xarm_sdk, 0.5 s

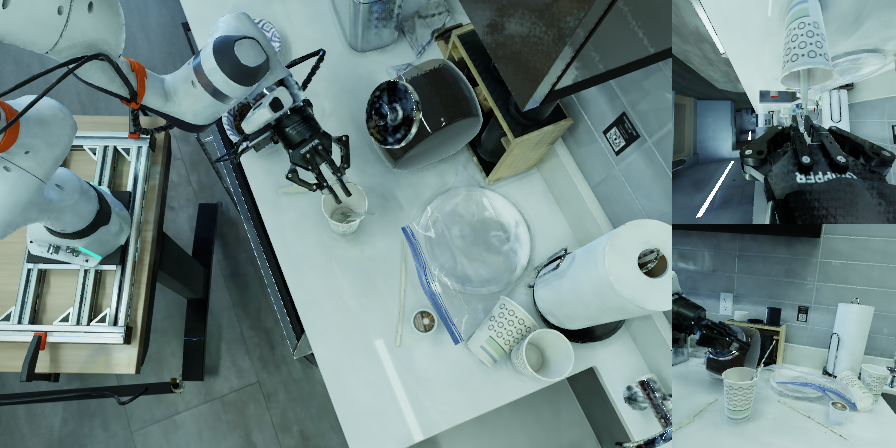R 531 -1 186, 56 -72 -42, 80 60 5, 18. Camera 533 -333 1071, -1 30 -95, 100 2 0
arm.set_servo_cartesian([530.5, -0.7, 186.0, 173.0, 65.2, 120.4])
arm.set_gripper_position(175)

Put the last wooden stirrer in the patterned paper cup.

arm.set_servo_cartesian([543.4, -157.1, 216.1, 171.4, 31.4, 101.2])
arm.set_gripper_position(177)
